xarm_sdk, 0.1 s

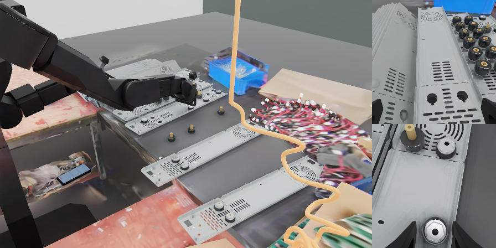R 663 -14 39, 58 21 -78, 34 -94 0, 37. L 437 238 112, 93 3 -38, 4 -100 1, 99. Camera -131 -1038 687, 52 69 -50, 80 -60 -1
right.set_servo_cartesian([662.9, -13.6, 38.7, -179.7, -38.4, 19.5])
right.set_gripper_position(311)
left.set_servo_cartesian([437.2, 237.8, 111.9, 179.1, -68.0, 2.9])
left.set_gripper_position(843)

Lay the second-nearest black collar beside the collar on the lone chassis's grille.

right.set_servo_cartesian([664.1, -14.3, 31.6, -179.4, -37.7, 19.3])
right.set_gripper_position(304)
left.set_servo_cartesian([435.7, 237.7, 109.9, 179.1, -67.9, 2.9])
